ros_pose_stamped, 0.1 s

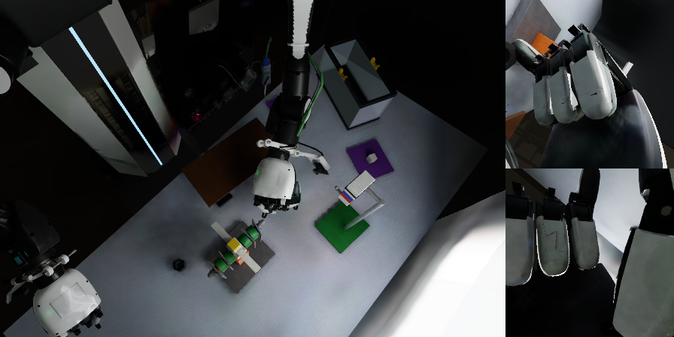R 326 -344 129, 0 10 -99, -100 4 1, 46, tips 39 103 69, 40 33 75, 23 74 8, 39 72 -5, 53 72 -17. L 418 131 77, -8 -31 -95, 54 -81 22, 27, tips 30 -99 71, 31 -46 74, 19 -74 9, 32 -73 -5, 47 -73 -20. Camera 541 -50 857, -27 23 -93, 65 76 0
right_pose: {position: {x: 0.3258, y: -0.3440, z: 0.1286}, orientation: {x: -0.691, y: 0.721, z: 0.037, w: 0.034}}
right_gripper: {position: 0.0456}
right_thumb: {thumb_x: 0.0388, thumb_y: 0.1026, thumb_z: 0.0688}
right_index: {index_x: 0.0397, index_y: 0.0329, index_z: 0.0750}
right_middle: {middle_x: 0.0234, middle_y: 0.0738, middle_z: 0.0082}
right_ring: {ring_x: 0.0386, ring_y: 0.0718, ring_z: -0.0049}
right_little: {little_x: 0.0528, little_y: 0.0724, little_z: -0.0167}
left_pose: {position: {x: 0.4180, y: 0.1311, z: 0.0772}, orientation: {x: 0.949, y: 0.271, z: -0.084, w: 0.141}}
left_gripper: {position: 0.0265}
left_thumb: {thumb_x: 0.0304, thumb_y: -0.0985, thumb_z: 0.0712}
left_index: {index_x: 0.0310, index_y: -0.0460, index_z: 0.0738}
left_middle: {middle_x: 0.0195, middle_y: -0.0738, middle_z: 0.0088}
left_ring: {ring_x: 0.0320, ring_y: -0.0728, ring_z: -0.0048}
left_little: {little_x: 0.0473, little_y: -0.0727, little_z: -0.0199}

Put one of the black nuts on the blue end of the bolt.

right_pose: {position: {x: 0.3257, y: -0.3438, z: 0.1285}, orientation: {x: -0.691, y: 0.721, z: 0.038, w: 0.035}}
right_gripper: {position: 0.0503}
right_thumb: {thumb_x: 0.0389, thumb_y: 0.1018, thumb_z: 0.0687}
right_index: {index_x: 0.0397, index_y: 0.0333, index_z: 0.0749}
left_pose: {position: {x: 0.4198, y: 0.1282, z: 0.0891}, orientation: {x: 0.922, y: 0.316, z: -0.125, w: 0.189}}
left_gripper: {position: 0.0006}
